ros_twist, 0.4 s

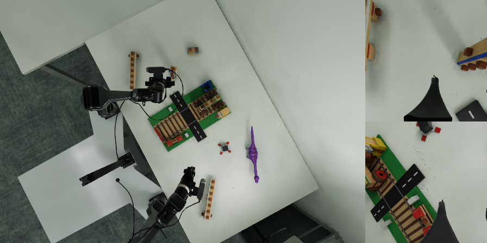R 241 -208 195, 46 18 -87, -53 -73 -43, 47. L 331 285 139, 27 43 -86, 88 -47 4, 58. Camera 294 -5 1331, 2 4 -100, 88 -47 0

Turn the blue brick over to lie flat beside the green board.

right_twist: {linear: {x: 0.000, y: 0.000, z: 0.000}, angular: {x: 0.00, y: 0.00, z: 0.00}}
right_gripper: {position: 0.048}
left_twist: {linear: {x: 0.053, y: -0.039, z: 0.033}, angular: {x: 0.45, y: -0.25, z: -0.44}}
left_gripper: {position: 0.059}
